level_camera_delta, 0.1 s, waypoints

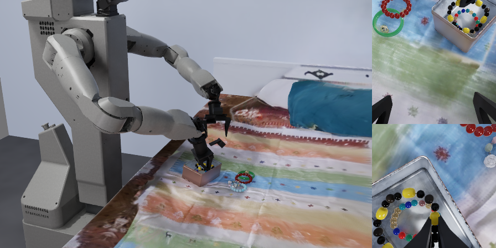R 92 823 1700, 29 95 12, 33 2 -94, 7. L 143 743 1894, 4 81 -59, -100 -1 -8, 88. Camera 880, 0 34 94, 100 0 0

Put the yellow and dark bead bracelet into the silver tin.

R499508501500499500493 L501500500501500499501
